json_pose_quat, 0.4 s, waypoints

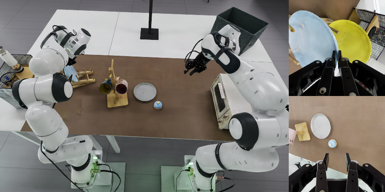R 494 -267 302, -2 42 -91, 4 -91 -42, 42. L 579 612 217, -19 67 -72, -49 57 66, 7. Camera -183 -1 1040, 55 1 -84, 4 -100 2
{"right": {"position": [0.494, -0.267, 0.302], "rotation": [0.216, -0.976, -0.021, 0.005], "gripper": 0.042}, "left": {"position": [0.579, 0.612, 0.217], "rotation": [0.007, -0.274, 0.886, 0.374], "gripper": 0.007}}

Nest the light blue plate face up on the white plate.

{"right": {"position": [0.493, -0.267, 0.302], "rotation": [0.215, -0.976, -0.022, 0.005]}, "left": {"position": [0.566, 0.594, 0.325], "rotation": [0.009, -0.284, 0.886, 0.368], "gripper": 0.000}}
